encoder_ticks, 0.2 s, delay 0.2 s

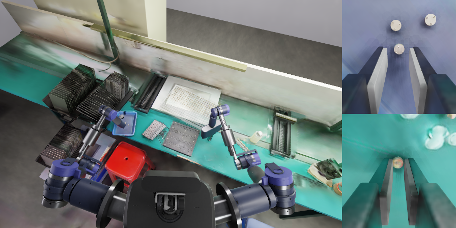R joints 132 -78 -97 -73 15 123 -12, 474 -296 18, -15 -8 -99, 51 -86 0, 10. L joints 57 74 -77 -84 -27 97 11, 575 386 26, 20 -17 -97, -65 -76 0, 19. Camera -119 6 1272, 54 0 -84, 3 -100 2
3554,1160,944,1215,2219,3448,1912,10,2700,2887,1177,1093,1736,3148,2175,19

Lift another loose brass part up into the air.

3559,1160,946,1211,2221,3460,1911,3,2697,2886,1175,1086,1735,3158,2174,24
